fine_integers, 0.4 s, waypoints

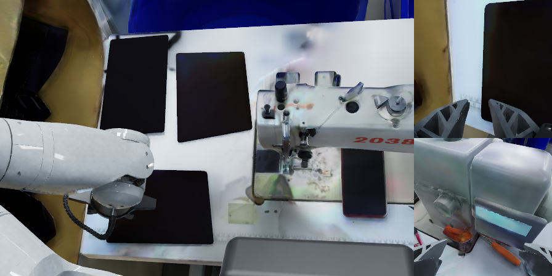R 259 -403 168, 75 32 -58, 40 -92 2, 79. L 246 388 49, -2 42 -91, 4 -91 -42, 20. Camera 3 -1 941, 40 21 -89, 10 -98 -19
25878,-40253,16828,-25915,-5580,-13423,7880,24602,38840,4943,-27115,-655,110,2022

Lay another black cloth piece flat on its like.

25878,-40253,16828,-25915,-5580,-13423,7880,24699,39855,1943,-27073,-650,108,1740
